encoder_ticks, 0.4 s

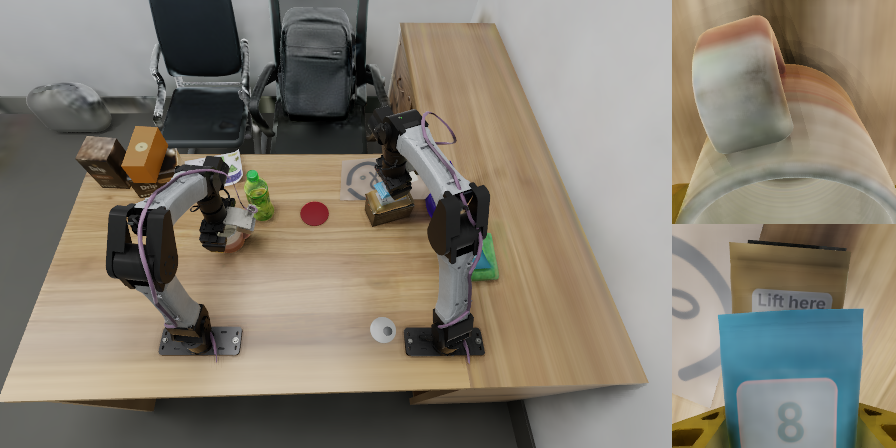R joints 21 118 115 -85 7 88, 379 -181 156, 8 -10 -99, -92 -40 -3, 46. L joints -6 97 66 -60 0 87, 286 283 59, -2 0 -100, -100 4 2, 90. Camera -195 -10 945, 50 -2 -87, 0 -100 2
2291,3387,3353,1084,2131,3049,46,1984,3156,2794,1369,2045,3033,90

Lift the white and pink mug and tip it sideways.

2298,3434,3340,1117,2149,3125,41,1984,3155,2791,1381,2047,3025,72
